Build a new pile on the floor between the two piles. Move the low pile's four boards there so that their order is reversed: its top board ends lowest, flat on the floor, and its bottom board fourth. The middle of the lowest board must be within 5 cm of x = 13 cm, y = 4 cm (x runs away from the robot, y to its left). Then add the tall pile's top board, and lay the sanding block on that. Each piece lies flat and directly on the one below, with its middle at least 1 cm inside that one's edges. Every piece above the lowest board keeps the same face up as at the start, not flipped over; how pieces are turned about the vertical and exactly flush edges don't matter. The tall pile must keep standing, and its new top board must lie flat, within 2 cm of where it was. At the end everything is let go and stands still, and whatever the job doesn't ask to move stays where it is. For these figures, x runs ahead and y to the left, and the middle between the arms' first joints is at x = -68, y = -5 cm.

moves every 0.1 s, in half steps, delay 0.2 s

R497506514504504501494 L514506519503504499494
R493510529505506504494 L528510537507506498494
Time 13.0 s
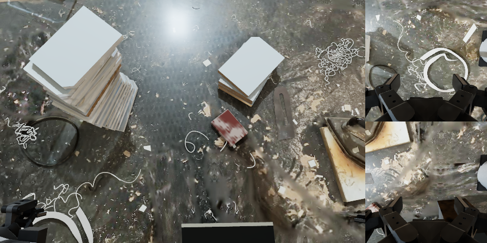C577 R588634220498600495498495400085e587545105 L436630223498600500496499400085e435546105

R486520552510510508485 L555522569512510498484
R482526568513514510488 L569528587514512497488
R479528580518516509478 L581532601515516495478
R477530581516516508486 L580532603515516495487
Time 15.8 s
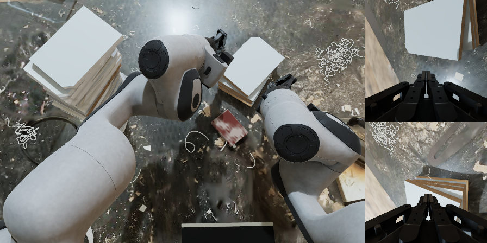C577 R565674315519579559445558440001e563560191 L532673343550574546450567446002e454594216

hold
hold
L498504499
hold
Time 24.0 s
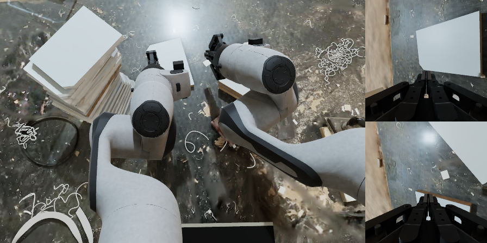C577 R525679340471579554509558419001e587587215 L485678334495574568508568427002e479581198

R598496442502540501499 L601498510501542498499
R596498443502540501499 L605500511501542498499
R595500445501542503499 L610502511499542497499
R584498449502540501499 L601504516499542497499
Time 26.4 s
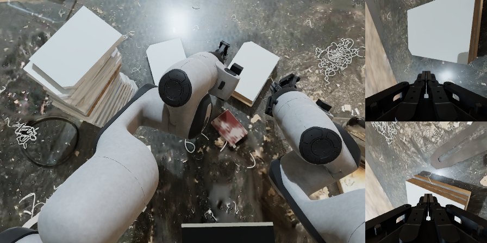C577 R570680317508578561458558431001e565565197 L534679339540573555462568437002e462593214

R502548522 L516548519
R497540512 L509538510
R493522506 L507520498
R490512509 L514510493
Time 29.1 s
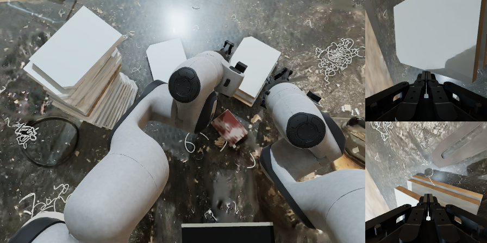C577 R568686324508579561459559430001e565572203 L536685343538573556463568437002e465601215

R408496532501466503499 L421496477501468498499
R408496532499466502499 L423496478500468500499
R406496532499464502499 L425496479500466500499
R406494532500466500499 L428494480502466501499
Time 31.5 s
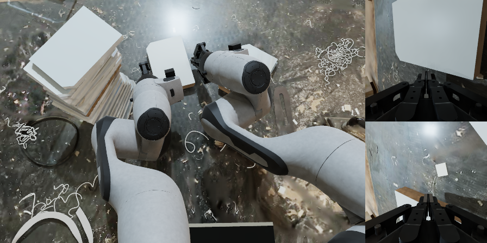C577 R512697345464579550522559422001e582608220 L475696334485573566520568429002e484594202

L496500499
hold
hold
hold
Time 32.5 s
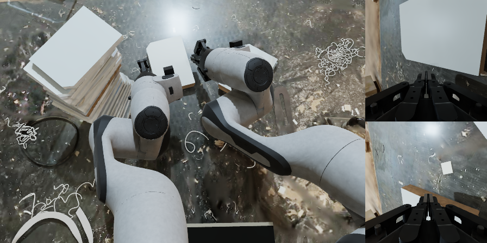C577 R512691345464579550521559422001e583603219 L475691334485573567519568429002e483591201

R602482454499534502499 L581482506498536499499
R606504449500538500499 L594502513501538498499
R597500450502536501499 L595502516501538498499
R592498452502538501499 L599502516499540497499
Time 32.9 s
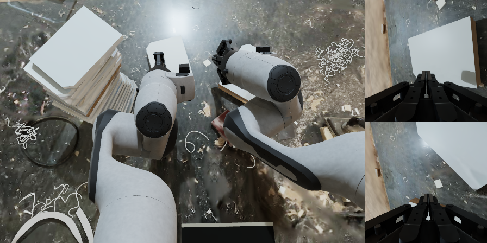C577 R528683340473579554507558419001e586587215 L487682334497573568506568427002e478583200

R594498453501538503499 L602502514499540497499
R593502455502538501499 L598500519498540499499
R590500458502536501499 L602506519498538499499
R580498461502534501499 L604506520499536497499
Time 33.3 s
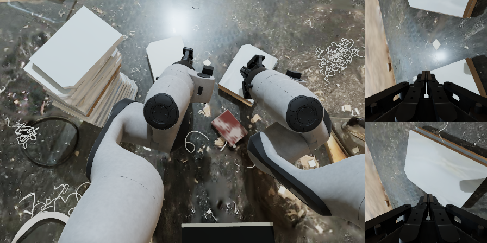C577 R549683330488579560484558420001e579574207 L508681337518573566486568429002e469584207

R573500462502532501499 L593504520499534497499
R556498473500526500499 L570506515498526499499
R538496481500518500499 L554504511498520499499
R514498493500508500499 L526506504500510500499
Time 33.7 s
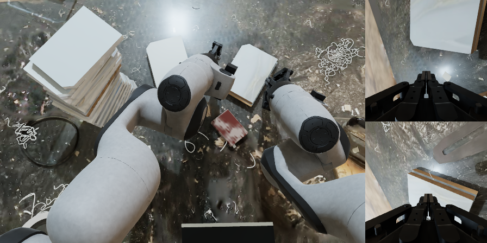C577 R569683321504578562462558428001e569568201 L530681340536573558466568435002e463593214

R507498498 L507506503
R495500502 L495506502
R497500503 L498506499
R499500502 L501506498
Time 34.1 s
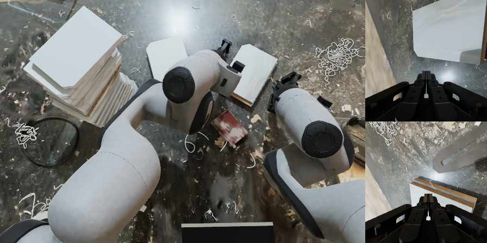C577 R572682319508578562458558431001e567567199 L535681342541573555462569438002e462598215

L501506498
L500504500
hold
hold
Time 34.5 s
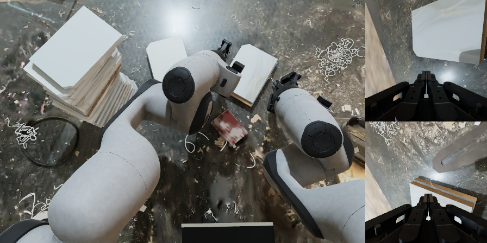C577 R572682319508578562458558431001e567567199 L535682341541573555462568438002e462598215

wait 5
R500520506 L503520503
R499540513 L505540509
R500558517 L507556509500498500499
R500560517 L507558509
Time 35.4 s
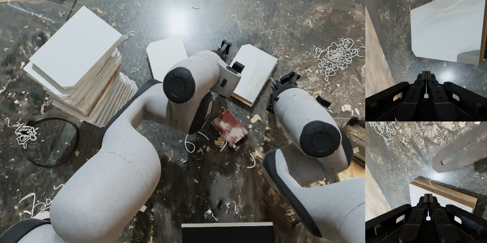C577 R572684320508578561458559431001e566569201 L536684342540573555462568437002e462600216

R497546512 L509544506
R495536507 L506536502
R489518506 L508516497
R486506509 L514504493
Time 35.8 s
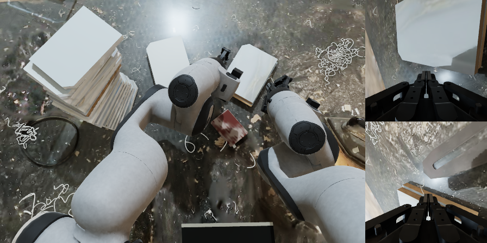C577 R572696322508578562458559431001e564578206 L537696343540573555462568437002e465610217

R482498512 L516496491
R486498509 L514496491
R486476507 L514474491
R485454505 L514452491
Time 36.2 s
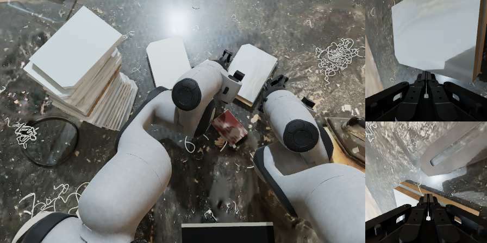C577 R570697324508578561458559431001e563579207 L538697342539573556462568437002e466611216

R485438505 L513442490
R485442500 L513448488
R485470500 L513478488
R484490502 L513496488
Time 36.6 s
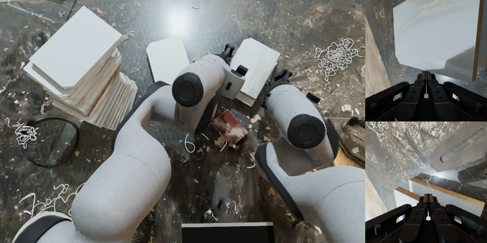C577 R570689324509578561458559431001e564575204 L539688342539573556462568438002e466605216

R484500502 L513504488
R483496504 L513500490
R485492505 L514496493
R485492505 L514498491
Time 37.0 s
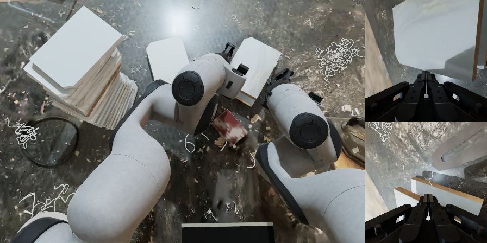C577 R570687324509579561458558431001e565573203 L539686342539573556462568437002e466603215

R485494505 L514498491
R485494505 L514498491
R485494505 L514498491
R485494505 L514498491
R485494505 L514498491
R485494505 L514498491
R485494505 L514498491
R466492510501488503499 L491498490499492497499
R446492517502482501499 L468498488499484497499
R421492525501472503499 L436496481500474500499
R409496529500468500499 L421496477500470500499
R399498533499464502499 L414496477500466500499
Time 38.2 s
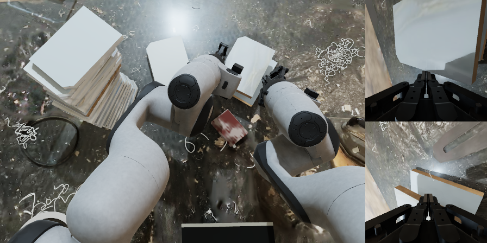C577 R565687326504578562464559427001e567573204 L532687342534573559468568434002e466600214

R402498535499466502499 L419498477501466498499
R399496533499464502499 L420498479502466501499
R396494534500464500499 L422496480503466499499
R394496534499466502499 L421496482501466498499
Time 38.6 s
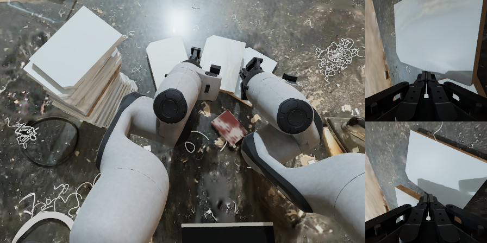C577 R547687331490579561484559421001e574577209 L511687339518574565485568428002e470590209

R392496533499466502499 L421496482500466500499
R391496532499464502499 L425494483500466500499
R392494533500464500499 L429494485502466501499
R396502530499468502499 L435506490503468499499
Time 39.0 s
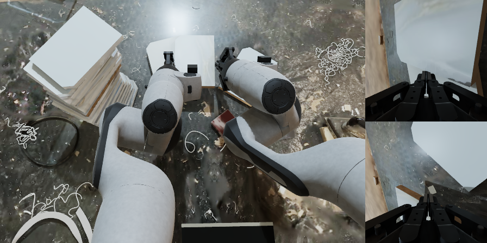C577 R528687338476579556504559419001e580587214 L492687337500574568504568426002e477587203

R402510526499472502499 L441514492503472499499
R438520514499482502499 L476524495500486500499
R468522505499492504499 L503524499
R490516498 L513520501
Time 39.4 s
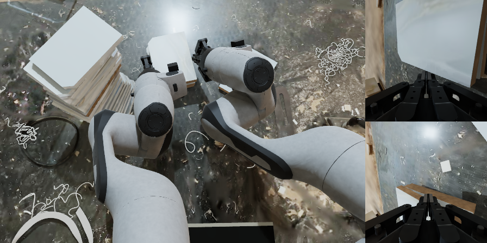C577 R512689344466580550521558422001e581600219 L476689334484573566519568429002e484589200

R491508496 L506514500
R498500499 L494506498
R510498502 L487504495
R510498502 L487502495
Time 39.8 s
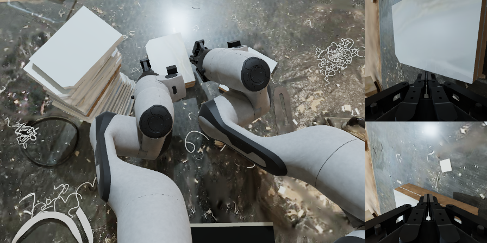C577 R511693345464579549522558422001e581605220 L476692334484573566520568429002e484592200

R506496502 L489500496
R496494500
R496496500 L500502496
R501496503 L497504497
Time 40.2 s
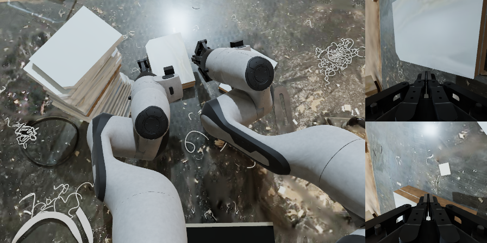C577 R512693345464579549522558422001e582605220 L474692334485573567520568430002e483591201

R502496501 L497502497
hold
hold
hold
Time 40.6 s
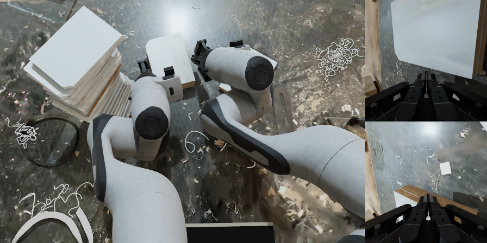C577 R512693345464579549522558422001e582605220 L474693334485573566520568429002e483591201

hold
hold
hold
R500480500 L500480500
R500460500 L500460500
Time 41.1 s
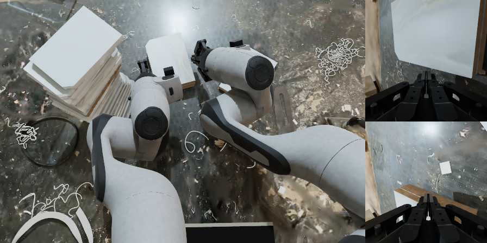C577 R512693345463579549522558422001e582604220 L474692334485573566520568429002e483590201

R525438491500510500499 L520438499500508500499
R549434480500518500499 L539434498498516499499
R586464463500528500499 L569462504498528499499
R600494453499534502499 L582492509498536499499
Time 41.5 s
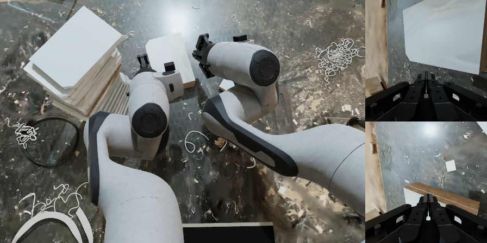C577 R515683344465579550519558421001e583597218 L477683334488573567517568429002e481586200

R605514451502536501499 L593514515501538498499
R597512455504538501499 L595516516501538498499
R593508455502538501499 L597512517501538498499
R593508455502538501499 L600514518499540497499
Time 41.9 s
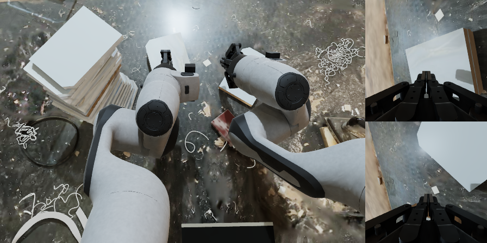C577 R534682337476579556501558418001e585581212 L493680335503573568501568427002e475581202

R593510455502538501499 L600516520499540497499
R590508458502536501499 L602516519498538499499
R580508461502534501499 L600514518500536500499
R576506465504534501499 L599514516498534499499
